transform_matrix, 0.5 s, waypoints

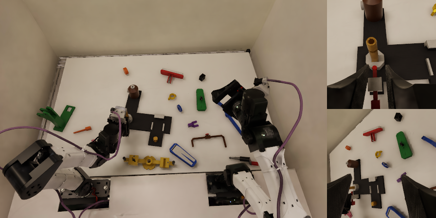R 261 -258 277, 91 5 -41, -24 -75 -62, 82. L 285 144 84, 93 -23 -28, -24 -97 -2, 27. Camera -169 -24 945, 51 -1 -86, -4 -100 -1
right matrix: 0.338 -0.237 0.911 0.261 -0.661 -0.749 0.051 -0.258 0.670 -0.619 -0.410 0.277; gripper: 0.082
left matrix: 0.270 -0.240 0.933 0.285 -0.082 -0.971 -0.226 0.144 0.959 -0.016 -0.281 0.084; gripper: 0.027

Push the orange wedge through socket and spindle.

right matrix: 0.338 -0.237 0.911 0.261 -0.661 -0.749 0.050 -0.259 0.670 -0.619 -0.409 0.277
left matrix: 0.288 -0.210 0.934 0.260 -0.074 -0.978 -0.197 0.155 0.955 -0.012 -0.297 0.085
